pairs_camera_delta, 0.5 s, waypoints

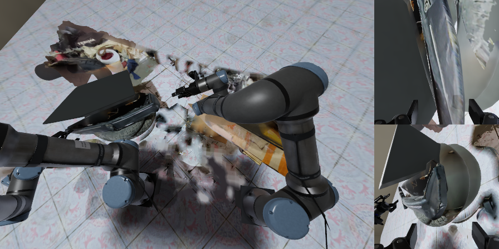R -72 -180 834, -87 24 42, 43 -3 90, 75. L -684 63 803, 22 -62 75, -2 77 64, 70. Camera 1017, -7 -38 -92

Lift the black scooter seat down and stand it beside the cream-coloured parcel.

R: position x=-126 y=-37 z=+51 rotation rx=-0.6 ry=-2.9 rz=-6.6 grip=-1 | L: position x=-98 y=+2 z=+30 rotation rx=+6.0 ry=-1.5 rz=-2.9 grip=-1
